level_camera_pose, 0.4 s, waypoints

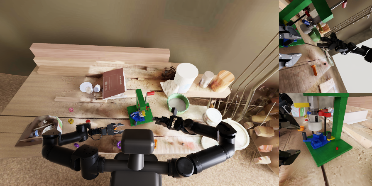R 150 1143 496, -75 57 35, 55 82 -16, 52. L -109 1127 426, 97 15 19, 10 45 -89, 36. Camera 1276, 2 83 56, 100 -2 0
R537786374425557535555582484052 L473782357597515519510545411036

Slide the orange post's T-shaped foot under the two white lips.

R539790359452586518584551481052 L473782356597515519510545411036
